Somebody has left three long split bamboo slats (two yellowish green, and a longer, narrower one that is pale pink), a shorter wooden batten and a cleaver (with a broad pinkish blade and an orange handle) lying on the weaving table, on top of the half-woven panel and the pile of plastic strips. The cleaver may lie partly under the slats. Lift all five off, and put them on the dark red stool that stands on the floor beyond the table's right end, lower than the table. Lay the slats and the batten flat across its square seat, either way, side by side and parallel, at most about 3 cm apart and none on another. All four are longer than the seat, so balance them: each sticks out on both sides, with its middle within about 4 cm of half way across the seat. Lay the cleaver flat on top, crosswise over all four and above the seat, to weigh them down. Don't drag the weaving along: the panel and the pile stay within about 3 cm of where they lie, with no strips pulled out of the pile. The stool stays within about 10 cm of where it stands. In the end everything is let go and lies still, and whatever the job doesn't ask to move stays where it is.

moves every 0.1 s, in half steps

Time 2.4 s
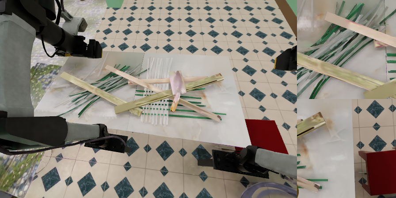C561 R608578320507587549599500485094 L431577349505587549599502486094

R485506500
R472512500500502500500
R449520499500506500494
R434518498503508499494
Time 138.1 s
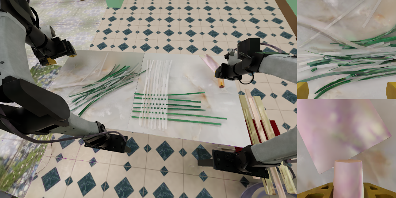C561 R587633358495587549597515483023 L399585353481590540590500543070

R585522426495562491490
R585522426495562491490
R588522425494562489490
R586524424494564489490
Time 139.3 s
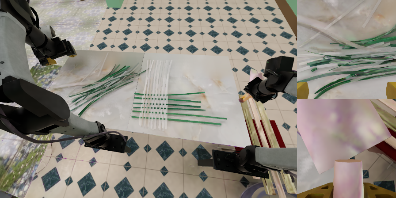C561 R620637330532588534552513416023 L399585353481590540590500543070

R581534405485562488490
R579534402484562487490
R578536400484562487490
R578536400481562488490
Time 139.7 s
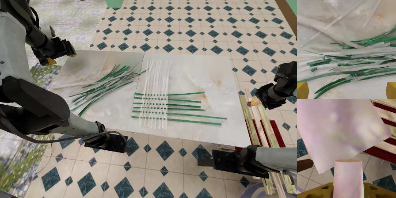C561 R631639321540589523526513404023 L399585353481590540590500543070

R556534419481546488490
R551542419480544490490
R553552414477546493490
R545552419477540493490
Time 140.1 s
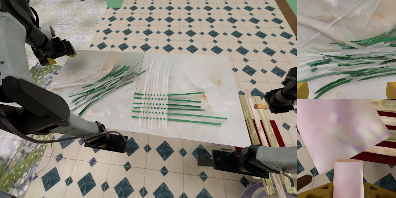C561 R639641314544589513506512401023 L399585353481590540590500543070

R548556416475542492490
R550558417477544493490
R543556418477540493490
R541564417475540492490
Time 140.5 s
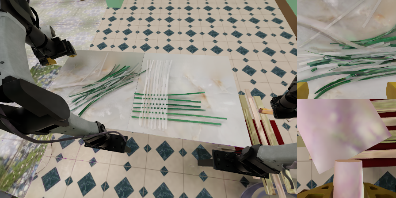C561 R647646308545589504487511401023 L399585353481590540590500543070

R540572421477538493490
R538580416474538496490
R527592414473534498490
R521598420474530496490
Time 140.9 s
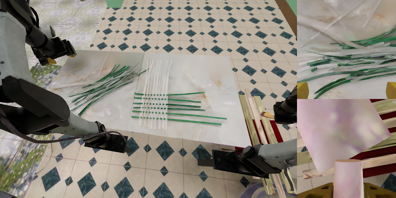C561 R654656303545589498472511405023 L399585353481590540590500543070

R513600423473528498490
R500606425470522499490
R493606431473516498490
R487604435473512498490
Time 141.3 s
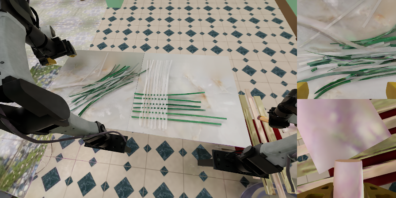C561 R658669302545589494465512407023 L399585353481590540590500543070

R482606432470512499490
R479608434470510499490
R479604434472510500490
R477602433472508500490
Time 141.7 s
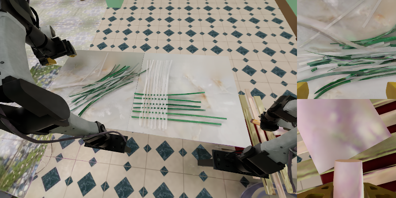C561 R658684301545589493464511407023 L399585353481590540590500543070

R476602435472508500490
R478598435472508500490
R482590441473508498490
R492574450476508495490
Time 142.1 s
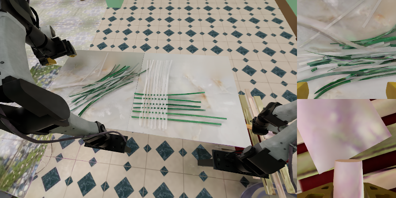C561 R656699299542590491464508407023 L399585353481590540590500543070

R495560453477506493490
R492550450477506493490
R489544446476506495490
R487536445476506495490
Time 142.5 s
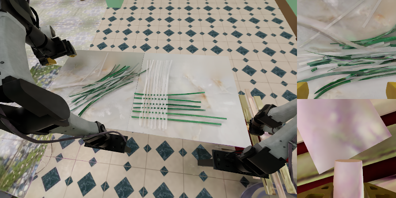C561 R656705300543590491464508407023 L399585353481590540590500543070

R487530445476506495490
R487528445476506495490
R487530445476506495490
R487532445476506495490
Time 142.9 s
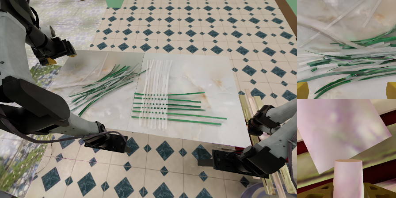C561 R657708300543590492464509407022 L399585353481590540590500543070

R485532445476506495490
R485526445476506495490
R486520443476506495490
R485514445476506495490
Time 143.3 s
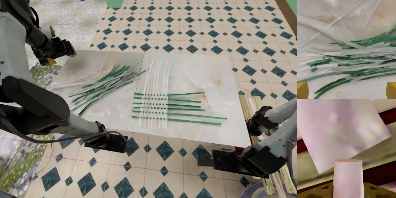C561 R657710300543590492464509407022 L399585353481590540590500543070

R485514445476506495490
R486514443476506495490
R485514445476506495490
R488510448478506496490
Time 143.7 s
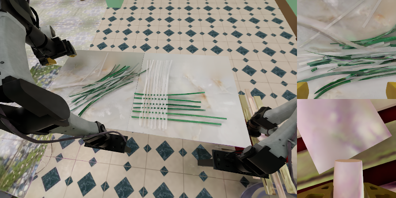C561 R656712298543589488463506407023 L399585353481590540590500543070

R491504458483506495490
R492500467486504497490
R494498476490504498490
R497498486494502498490
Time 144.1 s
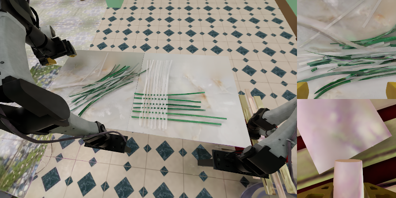C561 R655712294544588483462501408023 L399585353481590540590500543070

R498498493
R498500495
hold
hold
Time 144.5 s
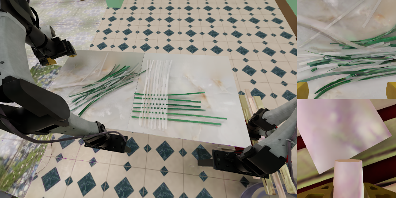C561 R655712293545587481462500408022 L399585353481590540590500543070

hold
R501500503500500500530
R501500503500500500530
R501500503502500501523
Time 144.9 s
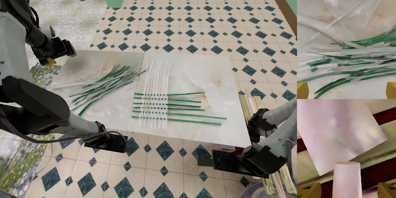C561 R655711292546587480461499408051 L399585353481590540590500543070

R497502507
R497504507
R497504507
R497504507
R497502507
R505494510504498500500
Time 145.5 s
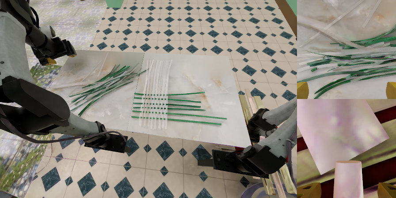C561 R655712293545587481461500408051 L399585353481590540590500543070

R511486515505500498500
R518466520507500494500
R525446525507500492500
R520416521507500492500
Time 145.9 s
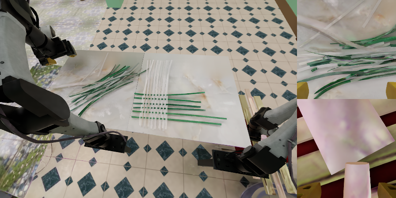C561 R657708295546587483461503408051 L399585353481590540590500543070

R511398511504500495500
R502382501501500498509
R500372500501500498509
R500366500501500496520
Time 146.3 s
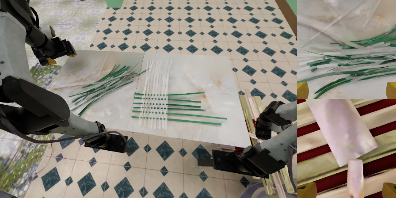C561 R657689295546587482461501408063 L399585353481590540590500543070

R498366499501500496516
R497368497501500498523
R495370496501500498515
R498374499501500496512
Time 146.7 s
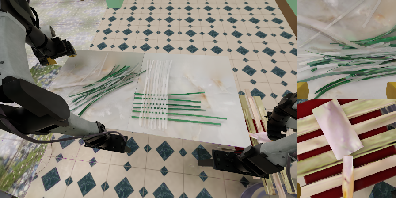C561 R654669292543588480461498408090 L399585353481590540590500543070

R505376504504500495505
R512396513505500493500
R516418515507500492500
R514450514505500493500
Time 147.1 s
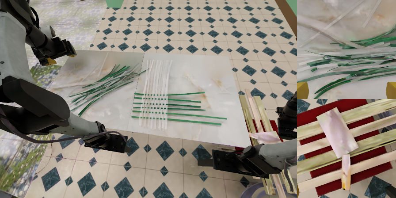C561 R654655292543588480461498408093 L399585353481590540590500543070

R509470510504500495500
R509478510504500495500
R509480510504500495500
R509480510504500495500
R509480510504500495500
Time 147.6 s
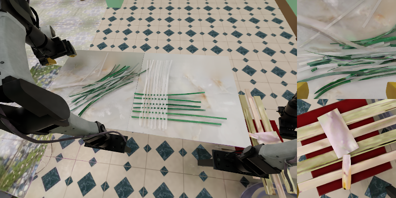C561 R655654293543588480461499408093 L399585353481590540590500543070

R508482507
R504488506
R501494503
hold
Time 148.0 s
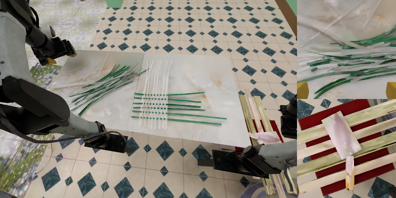C561 R655652293545588482461501408093 L399585353481590540590500543070

hold
hold
hold
hold
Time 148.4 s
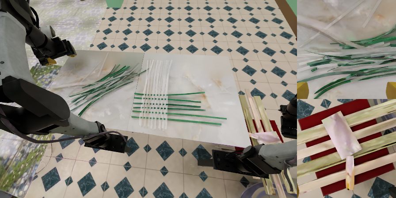C561 R655652293545588482461501408093 L399585353481590540590500543070

hold
hold
hold
hold
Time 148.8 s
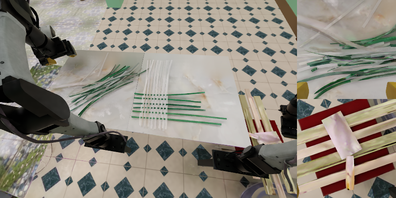C561 R655652293545588482461501408093 L399585353481590540590500543070

hold
hold
hold
hold
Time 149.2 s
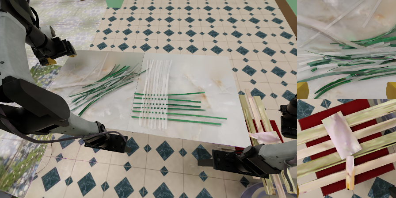C561 R655652293545588482461501408093 L399585353481590540590500543070

done
